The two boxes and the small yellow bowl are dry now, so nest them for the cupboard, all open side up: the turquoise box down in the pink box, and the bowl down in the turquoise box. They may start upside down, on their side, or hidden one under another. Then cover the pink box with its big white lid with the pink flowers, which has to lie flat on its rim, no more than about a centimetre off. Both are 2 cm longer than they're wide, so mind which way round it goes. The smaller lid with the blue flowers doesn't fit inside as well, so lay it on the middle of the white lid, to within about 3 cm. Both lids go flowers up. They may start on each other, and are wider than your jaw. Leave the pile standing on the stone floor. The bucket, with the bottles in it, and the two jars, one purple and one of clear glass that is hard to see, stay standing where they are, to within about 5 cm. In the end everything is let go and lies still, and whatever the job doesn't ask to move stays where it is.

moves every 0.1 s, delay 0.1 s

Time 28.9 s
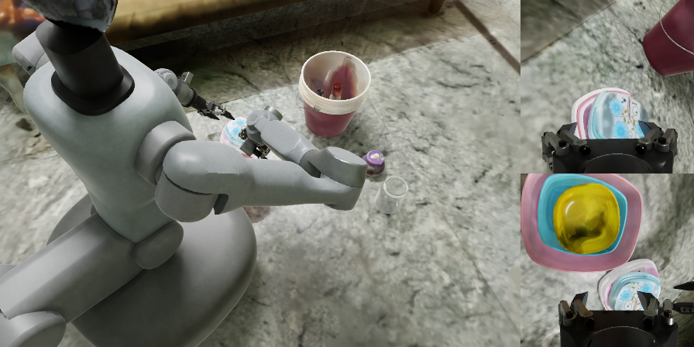C559 R491800464489590542417468546079e540692358 L465814499567574510570442458092e351704459

R504509534506495506513
R505511534507495505507
R505508521504497503500
R504511514503497503500
R501512518505495504500
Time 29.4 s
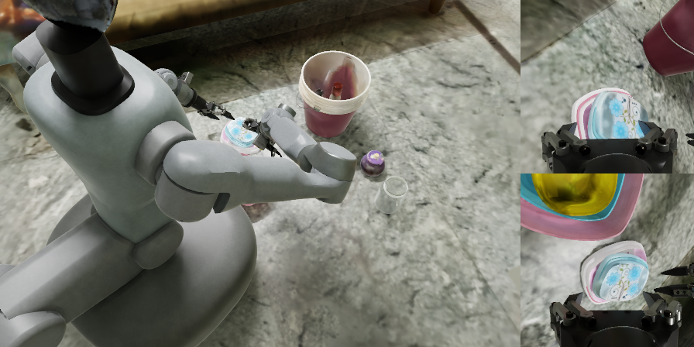C559 R492803478476584550417456535090e536695364 L465814499567574510570442458092e351704459

R503515515504496504500
R503510508502498502500
R503510504502498501500
R500510504503497502500
R501512502e491510502
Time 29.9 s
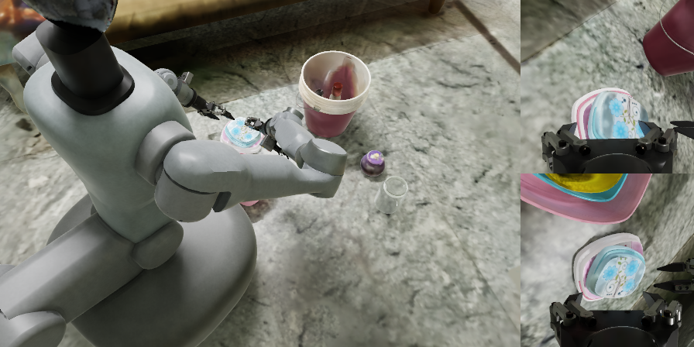C559 R492808483469579553418450527090e532697368 L465814499567574510570442458092e351704459

R501510502501499501500e492509501
R499506505502499502500
R502506504502499501500
R501506503502499501500
R500508502502498501500
